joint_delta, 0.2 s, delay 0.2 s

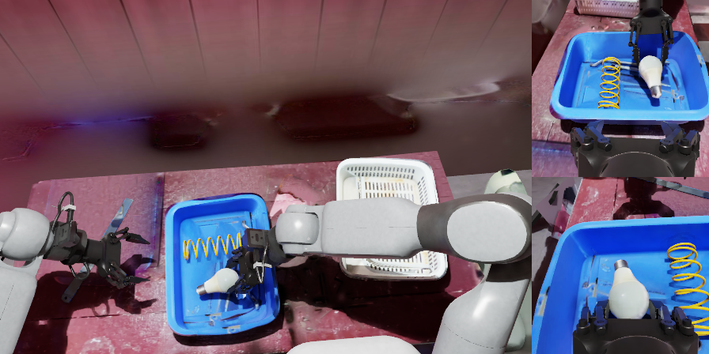R joints 71 75 -107 112 106 -15 -22, 339 130 64, -8 55 -83, 100 5 -6, 57. L joints 101 7 -76 -99 -41 14 83, 379 307 138, 3 -62 -78, -100 -4 0, 88. Camera 66 37 1094, 47 -2 -88, -8 -100 -2

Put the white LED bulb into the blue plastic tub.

R448500512495483502528460 L500500500500500500500501
